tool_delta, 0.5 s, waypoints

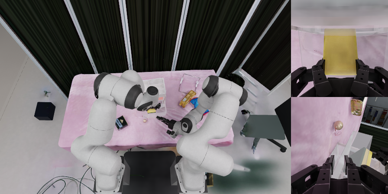R 75 1277 558, -76 33 56, -42 -91 -4, 20. L 13 1227 613, -2 99 10, 99 1 11, 53. Camera 1350, -2 86 51, 100 3 0

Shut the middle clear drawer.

R500500500500500500480 L498500511499512500460
